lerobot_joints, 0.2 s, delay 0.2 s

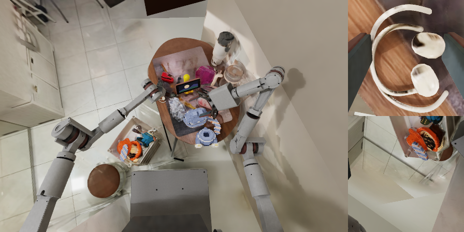R joints 160 -92 -81 -76 49 136 84, 510 -137 265, 0 64 -77, -72 -53 -44, 78. L joints -161 -95 -21 53 125 79 -35, 686 20 17, 25 -16 -96, -32 -95 7, 51. Camera 284 -37 958, 27 -1 -96, -3 -100 0
{"right_j1.pos": 160.5, "right_j2.pos": -91.6, "right_j3.pos": -81.5, "right_j4.pos": -76.1, "right_j5.pos": 48.8, "right_j6.pos": 136.2, "right_j7.pos": 83.8, "right_grip.pos": 99, "left_j1.pos": -160.6, "left_j2.pos": -95.1, "left_j3.pos": -21.0, "left_j4.pos": 52.8, "left_j5.pos": 125.1, "left_j6.pos": 79.5, "left_j7.pos": -35.2, "left_grip.pos": 65}

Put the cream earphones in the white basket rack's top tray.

{"right_j1.pos": 160.5, "right_j2.pos": -91.6, "right_j3.pos": -81.5, "right_j4.pos": -76.1, "right_j5.pos": 48.8, "right_j6.pos": 136.2, "right_j7.pos": 83.8, "right_grip.pos": 99, "left_j1.pos": -160.5, "left_j2.pos": -95.2, "left_j3.pos": -21.0, "left_j4.pos": 53.1, "left_j5.pos": 125.2, "left_j6.pos": 79.6, "left_j7.pos": -35.6, "left_grip.pos": 12}
